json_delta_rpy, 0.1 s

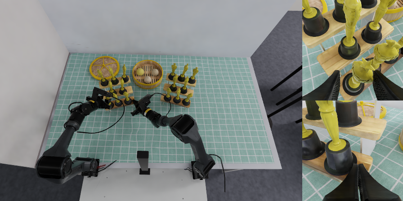R 388 81 69, 70 65 -29, 68 -74 -1, 0. L 350 237 170, 67 -26 -70, -36 -93 0, 43. Camera -89 -18 1022, 46 -1 -89, 2 -100 2

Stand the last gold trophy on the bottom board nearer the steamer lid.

{"right": {"position": {"x": -0.5, "y": 0.1, "z": 0.1}, "rotation": {"roll": 0.1, "pitch": -0.1, "yaw": 0.2}}, "left": {"position": {"x": -11.2, "y": 3.3, "z": 6.8}, "rotation": {"roll": -0.2, "pitch": 0.0, "yaw": 0.2}, "grip": 0.49}}
